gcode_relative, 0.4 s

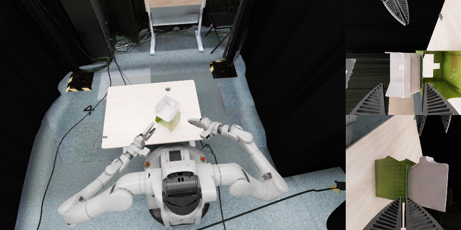R 452 -122 176, 57 68 -46, 29 35 89, 4. L 423 133 187, 77 -64 -4, -4 2 -100, 72. Camera -140 23 1300, 50 -3 -86, -9 -100 -2

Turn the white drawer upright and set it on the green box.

M2
